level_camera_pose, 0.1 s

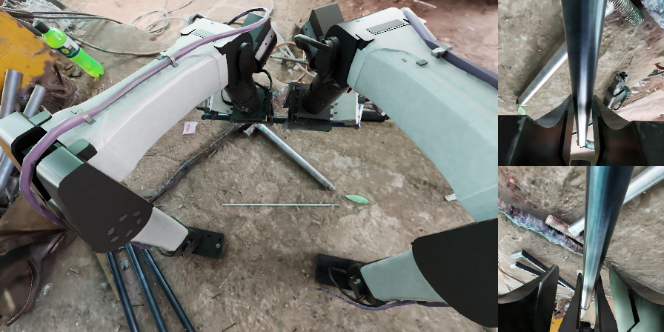R 58 410 264, -13 97 20, -12 18 -98, 55. L 7 417 263, 13 98 14, 13 -16 98, 19. Camera 551, -11 95 30, 99 11 0
R514603316487597520488518402055 L502604316513598514513484598019

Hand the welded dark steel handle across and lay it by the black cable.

R514604315487598517488516402055 L502604316513598514513484598000
